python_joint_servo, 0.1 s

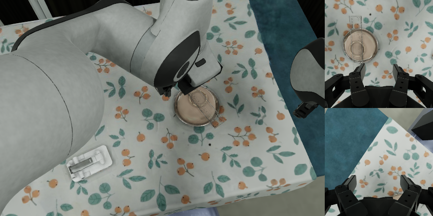R joints -9 -17 -17 -150 -7 133 76, 373 -432 212, 0 0 -100, -62 78 0, 80. L joints -21 17 -19 -112 8 128 67, 475 -135 204, 2 0 -100, -41 91 -1, 52. Camera 132 -35 866, 40 -7 -91, -18 -98 0
right.servo_j([-0.161, -0.293, -0.292, -2.610, -0.116, 2.327, 1.322])
right.gripper.move(0.080)
left.servo_j([-0.369, 0.293, -0.335, -1.950, 0.138, 2.236, 1.163])
left.gripper.move(0.052)

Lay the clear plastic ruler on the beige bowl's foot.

left.servo_j([-0.353, 0.243, -0.344, -2.014, 0.104, 2.245, 1.196])
